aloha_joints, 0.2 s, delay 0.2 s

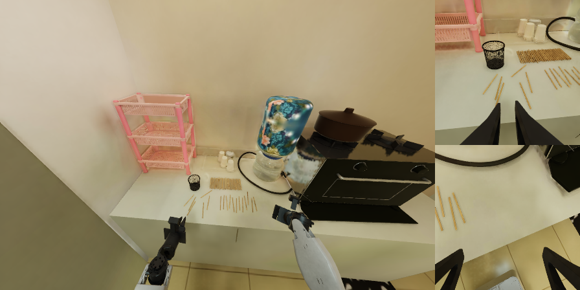R joints 13 -10 -1 119 -57 -54 -60, 481 -312 189, 55 -25 -79, -45 -89 -3, 89. L joints -29 8 1 -115 5 12 7, 463 227 176, 95 -16 -28, -16 -99 0, 17. Torso joints -48. Base. Camera 154 59 853, 83 -1 -56, 0 -100 2
[-0.508, 0.141, 0.022, -2.014, 0.095, 0.217, 0.126, 0.19, 0.220, -0.176, -0.013, 2.079, -0.991, -0.950, -1.040, 0.99, -0.048, 0.000, 0.000, 0.000]

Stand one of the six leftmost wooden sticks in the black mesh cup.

[-0.509, 0.141, 0.022, -2.014, 0.095, 0.217, 0.125, 0.19, 0.220, -0.176, -0.013, 2.079, -0.991, -0.950, -1.040, 0.99, -0.048, 0.015, -0.013, 0.000]
